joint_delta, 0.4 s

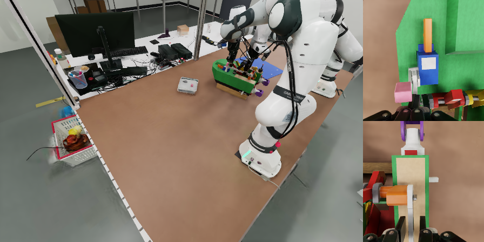R joints 34 58 52 -57 -42 99 -118, 377 146 196, -1 0 -100, -24 97 0, 22. L joints -22 13 -12 -111 -11 123 -39, 488 172 214, -10 -17 -98, 23 -96 14, 0. Camera -50 1170 752, 47 -48 -74, -66 -75 7

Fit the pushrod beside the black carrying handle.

R502481506506505476501499 L500502500499501501500499
